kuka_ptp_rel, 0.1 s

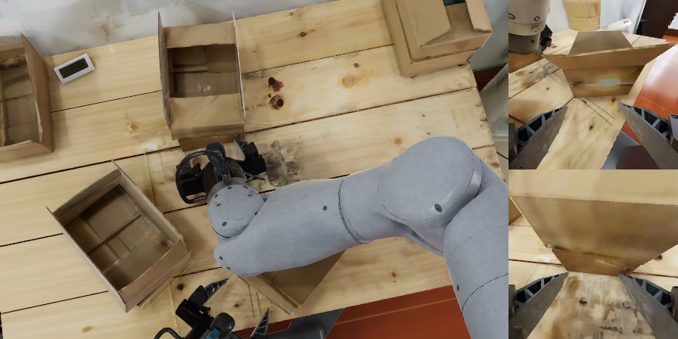R joints -33 -84 -36 -69 113 -24 -50, 446 30 30, 72 8 -69, 10 -99 0, 78. L joints 125 -58 -58 -101 0 3 -5, 189 27 31, 53 -58 -61, -74 -67 0, 78. Camera 147 19 1071, 23 -5 -97, -20 -98 0

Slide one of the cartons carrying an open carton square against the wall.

R: PTP_REL {A1 -0.04, A2 -0.37, A3 0.80, A4 1.85, A5 0.97, A6 1.24, A7 1.04}
R: GRIP(78.4)
